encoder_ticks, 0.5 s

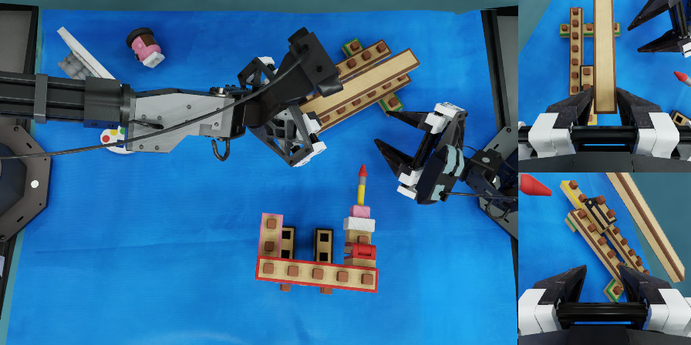R joints 21 -5 77 69 -58 -61, 75 -206 69, 58 70 -41, 75 -26 61, 47. L joints 3 16 6 -149 -33 133, 83 -66 140, 32 -59 -74, -88 -48 1, 31. Camera -163 15 770, 23 -1 -97, 0 -100 1
2283,1992,2919,2831,1385,1355,47,2079,2232,2114,352,1668,3559,31

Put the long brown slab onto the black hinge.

2283,1992,2919,2831,1385,1355,48,2111,2268,2094,375,1718,3577,0
